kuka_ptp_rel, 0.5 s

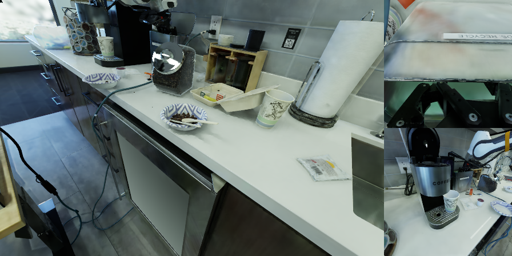R joints 5 51 4 -55 -9 130 12, 876 90 158, 41 -2 -91, 4 100 0, 62. Camera 207 -673 282, 64 52 -56, 67 -73 10

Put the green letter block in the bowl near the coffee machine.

PTP_REL {A1 0.00, A2 -8.38, A3 -0.21, A4 -9.17, A5 -0.25, A6 3.16, A7 0.72}
GRIP(61.6)
